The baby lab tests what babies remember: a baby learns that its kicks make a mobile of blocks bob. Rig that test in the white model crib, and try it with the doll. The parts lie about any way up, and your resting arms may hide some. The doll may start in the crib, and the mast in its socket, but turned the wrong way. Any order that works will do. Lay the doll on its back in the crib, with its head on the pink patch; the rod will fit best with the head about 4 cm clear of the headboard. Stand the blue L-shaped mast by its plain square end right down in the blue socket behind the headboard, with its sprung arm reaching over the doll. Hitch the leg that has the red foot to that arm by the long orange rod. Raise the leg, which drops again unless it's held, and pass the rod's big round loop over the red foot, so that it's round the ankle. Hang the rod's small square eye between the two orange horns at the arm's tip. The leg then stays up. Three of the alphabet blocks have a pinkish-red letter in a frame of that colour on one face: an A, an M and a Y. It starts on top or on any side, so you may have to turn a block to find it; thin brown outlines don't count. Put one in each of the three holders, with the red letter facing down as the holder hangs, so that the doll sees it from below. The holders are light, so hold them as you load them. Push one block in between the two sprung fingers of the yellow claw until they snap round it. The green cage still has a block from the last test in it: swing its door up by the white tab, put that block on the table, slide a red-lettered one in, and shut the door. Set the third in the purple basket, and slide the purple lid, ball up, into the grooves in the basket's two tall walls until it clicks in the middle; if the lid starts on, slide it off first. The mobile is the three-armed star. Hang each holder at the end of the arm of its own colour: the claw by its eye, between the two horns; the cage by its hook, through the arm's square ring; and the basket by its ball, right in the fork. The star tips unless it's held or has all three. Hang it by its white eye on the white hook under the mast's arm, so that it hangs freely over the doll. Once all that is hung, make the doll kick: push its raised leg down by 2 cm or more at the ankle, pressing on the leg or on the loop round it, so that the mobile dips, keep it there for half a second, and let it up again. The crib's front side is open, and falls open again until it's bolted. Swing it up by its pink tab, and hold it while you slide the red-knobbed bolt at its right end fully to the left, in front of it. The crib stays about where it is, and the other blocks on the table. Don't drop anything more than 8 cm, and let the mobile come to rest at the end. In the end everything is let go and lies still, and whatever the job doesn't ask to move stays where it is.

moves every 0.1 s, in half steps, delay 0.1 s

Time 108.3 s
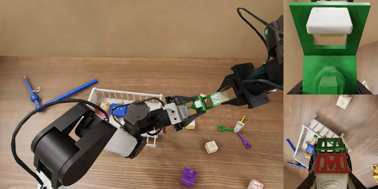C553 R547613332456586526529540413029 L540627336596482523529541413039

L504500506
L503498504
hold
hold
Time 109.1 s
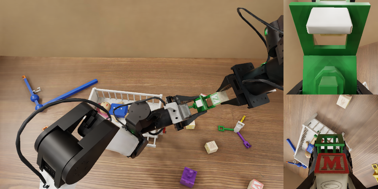C553 R547613332456586526529540413029 L540627337595482523529540413039

hold
R496504498501500498490
R493508497
R492512494500500496490
R490516493498502495490
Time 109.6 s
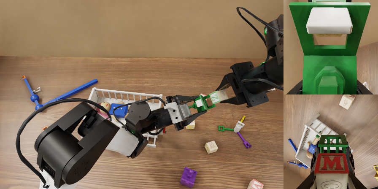C553 R546613333456586527529542414029 L540627337595482524529540413039

R493514497502504492490
R496512500503506490490
R500510496501506489490
R503506490500504491490
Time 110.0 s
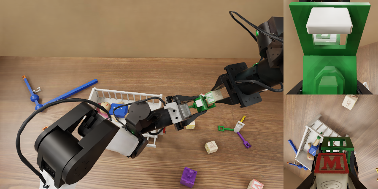C553 R544615335458586528529543414029 L540627337595482524529540413039

R506504487499504493490
R506504487500504496490
R506502487
R504502487
